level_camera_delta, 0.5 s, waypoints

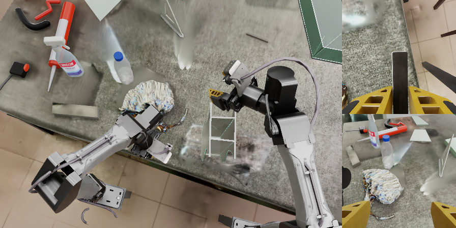R 136 693 305, -70 43 57, 61 -5 79, 60. L -62 982 162, 30 93 -19, -51 -1 -86, 14. Camera 1051, 0 96 30, 100 0 0

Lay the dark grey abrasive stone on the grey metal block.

R500500500500500500501 L494504493497500504486
